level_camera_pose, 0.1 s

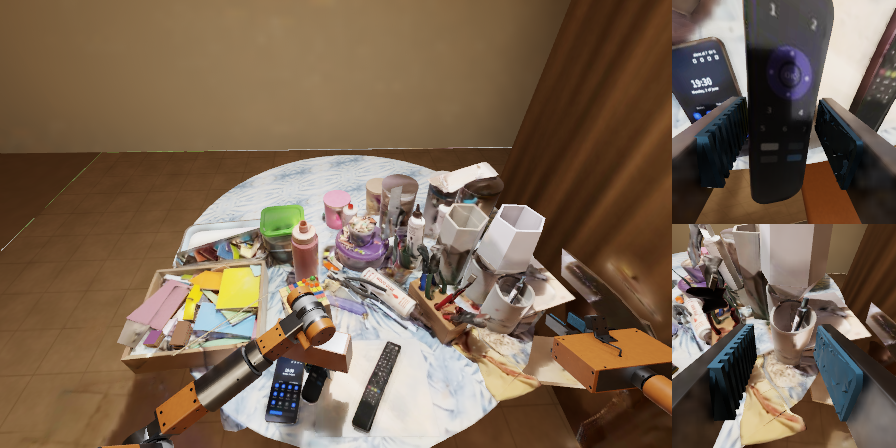R 459 593 345, -9 47 88, 99 -1 10, 37. L -45 755 318, 7 100 0, 96 -6 -28, 44. Base. Camera 852, -1 68 73, 100 1 0
R615648336491547588599499510037 L489689330507600500596494472044 B500500500

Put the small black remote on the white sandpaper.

R615648336491547588599499510038 L497697330504600502594497466030
